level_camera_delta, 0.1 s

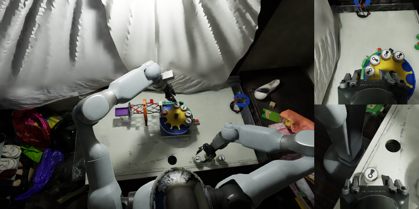R 255 1165 232, -43 86 -27, -54 0 84, 53. L 106 967 548, 48 88 3, 7 0 -100, 45. Camera 1230, 0 89 46, 100 0 0

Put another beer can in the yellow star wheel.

R497506498500500500501 L500500500500500500499
